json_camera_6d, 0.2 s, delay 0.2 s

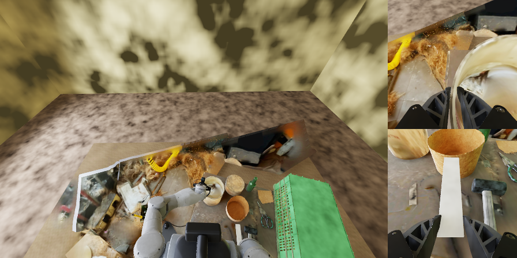R 326 842 1024, 8 4 100, 100 6 -8, 34. L 76 483 1271, 16 13 98, 97 18 -19, 9. Camera 1444, -1 -70 -71
{"right": {"position": [0.326, 0.842, 1.024], "rotation": [0.062, -0.997, 0.040, 0.995, 0.059, -0.078], "gripper": 0.034}, "left": {"position": [0.076, 0.483, 1.271], "rotation": [0.198, -0.975, 0.102, 0.967, 0.177, -0.185], "gripper": 0.009}}

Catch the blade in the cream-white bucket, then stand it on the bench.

{"right": {"position": [0.326, 0.842, 1.024], "rotation": [0.062, -0.997, 0.040, 0.995, 0.059, -0.077], "gripper": 0.000}, "left": {"position": [0.020, 0.451, 1.237], "rotation": [0.225, -0.970, 0.088, 0.969, 0.213, -0.124], "gripper": 0.000}}
